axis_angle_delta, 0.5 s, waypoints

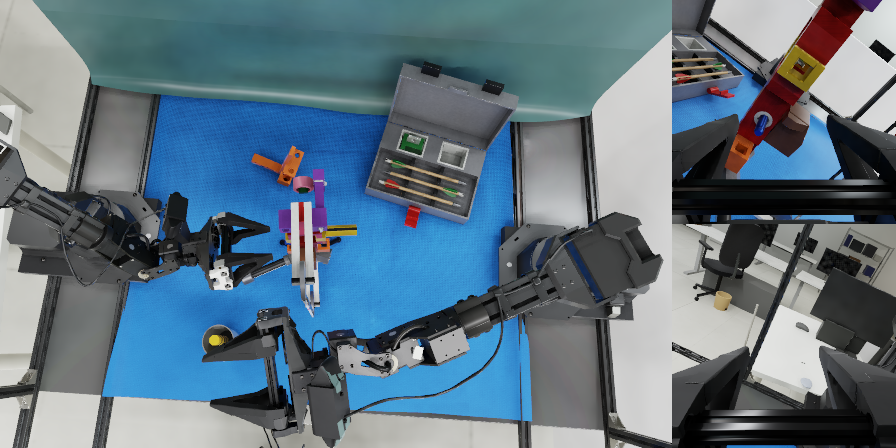R -245 113 441, -24 97 6, 90 19 40, 52. L -25 109 220, 26 -97 0, -80 -21 56, 65. Camera -195 -21 1047, 25 1 -97, 8 -100 1

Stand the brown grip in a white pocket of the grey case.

right position: 1.1 -7.2 2.3; rotation: -0.18 0.91 0.38 5.4; gripper: 5.2
left position: -0.7 0.1 -0.6; rotation: -0.32 0.93 0.17 9.2; gripper: 6.6
